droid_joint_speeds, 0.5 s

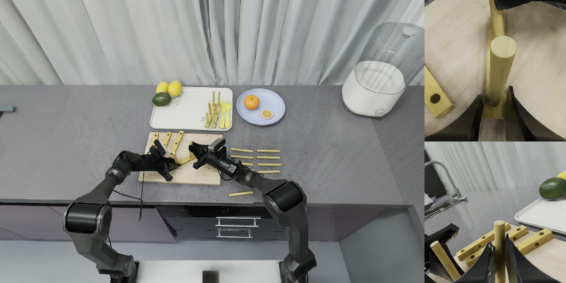R joints 31 113 -62 -32 -52 43, 405 59 97, 56 83 -2, 77 -53 -34, 8. L joints -5 94 -57 -62 44 95, 363 132 37, 37 -60 -71, -86 -52 -1, 17. Camera -137 -38 942, 56 2 -83, 0 -100 -3

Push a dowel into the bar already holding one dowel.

[0.00, 0.03, 0.01, 0.02, -0.03, -0.03, 1.00, 0.00, 0.00, 0.00, 0.00, 0.00, 0.00, 1.00]
